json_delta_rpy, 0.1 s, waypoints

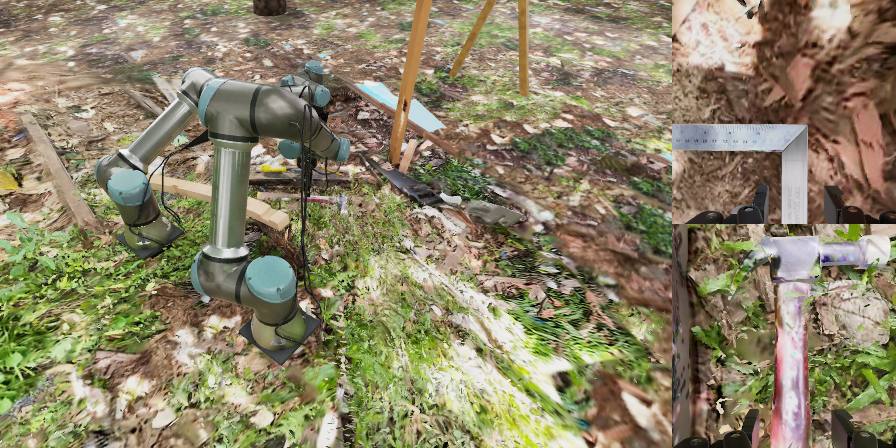R 507 23 78, -1 1 -100, -81 -58 1, 55. L 865 276 71, 0 1 -100, 99 -17 0, 44. Camera -418 -825 1040, 59 45 -67, 61 -79 0

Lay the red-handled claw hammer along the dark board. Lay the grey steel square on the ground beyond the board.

{"done": true}
